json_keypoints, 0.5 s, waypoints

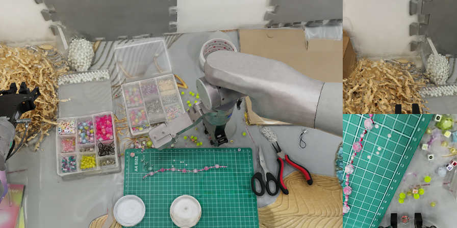R 421 -53 12, 0 -1 -100, 95 32 0, 22. L 506 353 162, 87 -1 -50, -1 -100 -1, 13. Camera 114 73 859, 40 -4 -92, -10 -100 0
{"right": {"points": [420.4, -51.8, 131.7, 401.1, -59.4, 11.6, 440.8, -45.7, 11.7]}, "left": {"points": [402.1, 353.5, 222.2, 505.9, 336.1, 162.2, 506.3, 369.2, 162.4]}}

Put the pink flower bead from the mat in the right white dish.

{"right": {"points": [420.3, -51.5, 133.5, 409.5, -55.9, 13.6, 430.6, -48.5, 13.5]}, "left": {"points": [402.1, 353.6, 222.0, 505.8, 335.9, 162.0, 506.2, 369.7, 162.2]}}
